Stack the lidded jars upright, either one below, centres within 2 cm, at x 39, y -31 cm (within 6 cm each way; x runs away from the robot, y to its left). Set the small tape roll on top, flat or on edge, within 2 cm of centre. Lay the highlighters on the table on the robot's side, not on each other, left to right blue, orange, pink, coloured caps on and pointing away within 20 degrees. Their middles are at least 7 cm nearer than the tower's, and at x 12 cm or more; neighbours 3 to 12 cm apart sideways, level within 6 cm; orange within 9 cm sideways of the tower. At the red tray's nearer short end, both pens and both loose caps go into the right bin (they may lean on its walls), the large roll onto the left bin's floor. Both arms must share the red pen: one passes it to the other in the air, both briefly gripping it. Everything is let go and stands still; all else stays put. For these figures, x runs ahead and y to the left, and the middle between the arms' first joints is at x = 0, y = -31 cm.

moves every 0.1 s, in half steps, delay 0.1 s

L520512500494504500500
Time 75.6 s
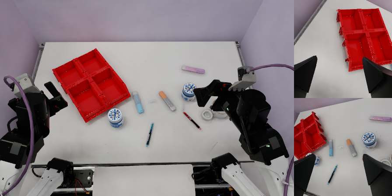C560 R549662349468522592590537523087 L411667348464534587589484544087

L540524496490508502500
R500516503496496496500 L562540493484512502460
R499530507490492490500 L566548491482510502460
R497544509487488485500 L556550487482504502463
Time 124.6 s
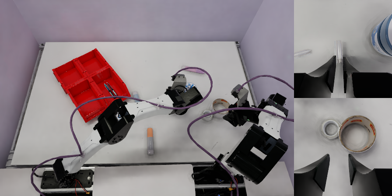C560 R587720354444560558572500569033 L527732385488563576599512505014

L459386519509482476490
L458406518508484477490
L457424519505484480490
L441434521504482482490
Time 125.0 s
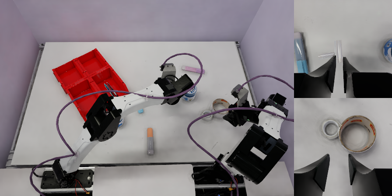C560 R587720354444560558572500569033 L516720388484565574599509514014

L457432522507484481490
L454426525509482479490
L454424525509482479490
L443428523507482479490
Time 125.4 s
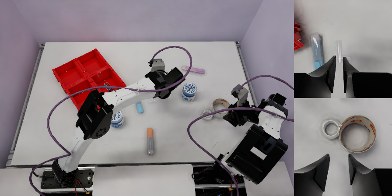C560 R587720354444560558572500569033 L505717390477568570597510522014

L458434524508486480490
L454436525509484481490
L451438525509484481490
L441442524508482483490
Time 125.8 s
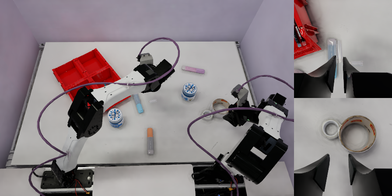C560 R587720354444560558572500569033 L494713392473570566595509530014

L455444524509486481490
L453442527511484483490
L450446527511484483490
L438450527510484484490
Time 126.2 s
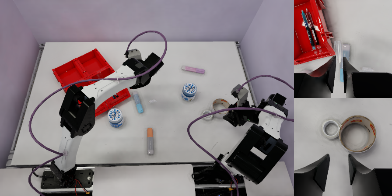C560 R587720354444560558572500569033 L482711394468572561592509537014

L452454524510486484490
L448456528511486486490
L450460529511486486490
L440464531511484486490
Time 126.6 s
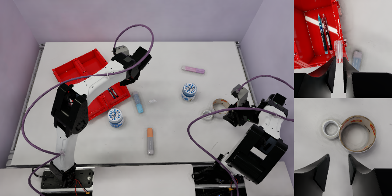C560 R587720354444560558572500569033 L471710396464575556589509545014

L453464529512488487490
L458470529512490487490
L471474528514492488490
L475478529514494488490
